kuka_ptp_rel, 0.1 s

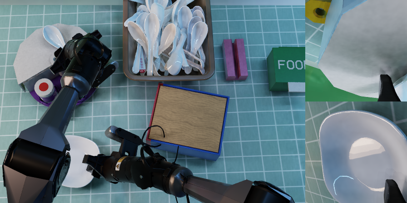R joints 60 123 -78 44 13 35, 236 176 30, 17 62 -77, -20 -74 -64, 22. L joints -19 125 -104 36 58 103, 516 243 101, 42 40 -81, -68 73 0, 31. Camera 53 40 1034, 33 0 -94, -1 -100 0

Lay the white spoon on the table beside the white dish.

R: PTP_REL {A1 0.01, A2 -0.67, A3 0.68, A4 -0.19, A5 0.08, A6 0.10}
R: GRIP(23.5)
L: GRIP(30.1)
